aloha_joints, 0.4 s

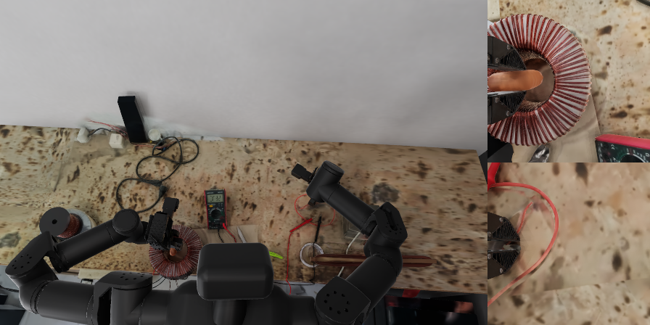R joints -65 -47 79 -90 -24 73 45, 478 -304 13, 0 0 -100, 83 -55 1, 12. L joints -30 77 -52 -136 148 38 80, 232 241 101, 0 0 -100, -7 -100 0, 27. Camera -20 -27 1282, 46 2 -89, 6 -100 1
[-0.530, 1.342, -0.900, -2.369, 2.575, 0.667, 1.398, 0.25, -1.128, -0.816, 1.387, -1.562, -0.416, 1.270, 0.788, 0.11]

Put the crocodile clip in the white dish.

[-0.489, 1.300, -0.935, -2.311, 2.472, 0.674, 1.348, 0.00, -1.134, -0.977, 1.318, -1.815, -0.483, 1.311, 0.768, 0.02]
